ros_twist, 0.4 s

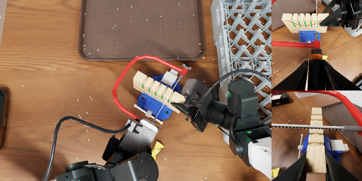R 276 -79 115, 46 75 -47, 86 -52 1, 27. L 160 21 172, 61 -38 -69, -52 -85 0, 24. Camera 27 29 897, 34 1 -94, 0 -100 -1

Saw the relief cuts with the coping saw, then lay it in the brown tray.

right_twist: {linear: {x: 0.007, y: 0.008, z: 0.017}, angular: {x: 0.03, y: -0.04, z: 0.03}}
right_gripper: {position: 0.000}
left_twist: {linear: {x: -0.001, y: -0.001, z: -0.019}, angular: {x: 0.00, y: 0.00, z: 0.00}}
left_gripper: {position: 0.000}
